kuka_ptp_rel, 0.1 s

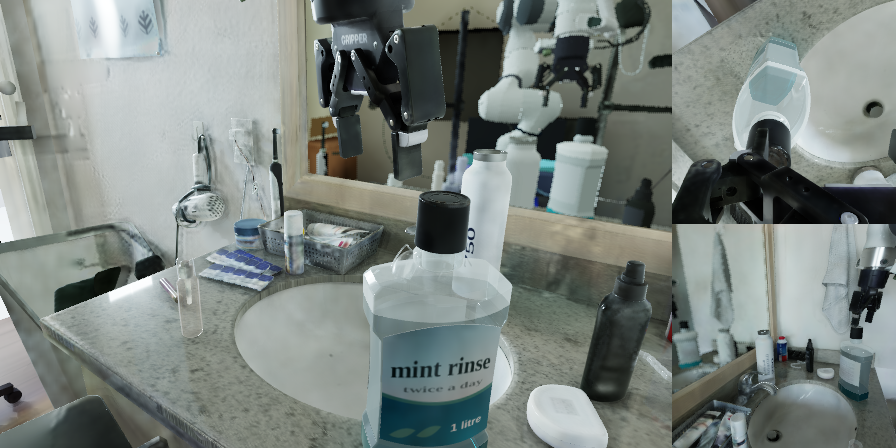R joints -9 -40 -7 -145 -5 114 3, 361 -118 289, 14 -3 -99, 31 95 1, 87. Camera 85 -356 363, 65 68 -33, 72 -69 0

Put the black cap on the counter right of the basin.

PTP_REL {A1 -0.13, A2 0.47, A3 -0.42, A4 0.45, A5 -0.14, A6 0.06, A7 -0.49}
